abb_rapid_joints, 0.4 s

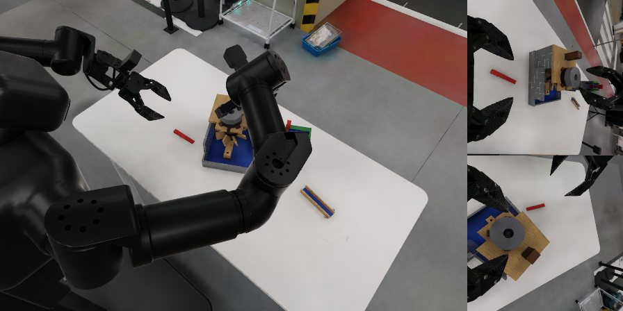R joints -81 -28 75 -84 -40 57 45, 552 -16 189, 10 50 -86, 97 -25 -3, 84. L joints -41 76 -56 -119 56 27 -20, 440 170 146, 38 -65 -66, -87 -50 0, 77. Camera 17 -490 976, 42 37 -83, 65 -76 -1
T_ROB_R: MoveAbsJ [-80.8,-28.4,75.3,-83.5,-40.4,57.2,44.7], vmax, fine, tool0;
T_ROB_R: g_MoveTo 84.3;
T_ROB_L: MoveAbsJ [-40.9,75.9,-56.4,-119.5,55.8,27.4,-19.8], vmax, fine, tool0;
T_ROB_L: g_MoveTo 76.6;

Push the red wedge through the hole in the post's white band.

T_ROB_R: MoveAbsJ [-79.0,-29.6,69.2,-87.9,-45.7,64.3,35.6], vmax, fine, tool0;
T_ROB_R: g_MoveTo 79.1;
T_ROB_L: MoveAbsJ [-41.1,70.1,-59.3,-104.4,42.3,16.2,-37.5], vmax, fine, tool0;
T_ROB_L: g_MoveTo 66.5;
